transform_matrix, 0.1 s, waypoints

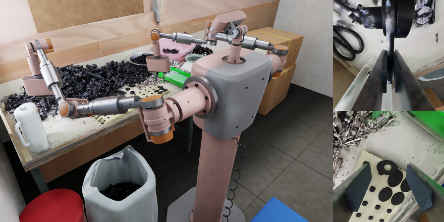R 570 -84 60, -1 -12 -99, -83 -55 7, 46. L 602 587 123, 0 1 -100, -53 -85 -1, 6. Camera -487 752 740, 63 -53 -56, -64 -77 0
right matrix: 0.558 -0.830 -0.009 0.570 -0.825 -0.553 -0.118 -0.084 0.093 0.073 -0.993 0.060; gripper: 0.046
left matrix: 0.846 -0.533 -0.001 0.602 -0.533 -0.846 0.008 0.587 -0.005 -0.006 -1.000 0.123; gripper: 0.006

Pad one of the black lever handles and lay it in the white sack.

right matrix: 0.445 -0.895 -0.038 0.568 -0.891 -0.438 -0.122 -0.084 0.093 0.088 -0.992 0.048
left matrix: 0.843 -0.538 0.003 0.602 -0.538 -0.843 0.000 0.587 0.003 -0.001 -1.000 0.120; gripper: 0.000
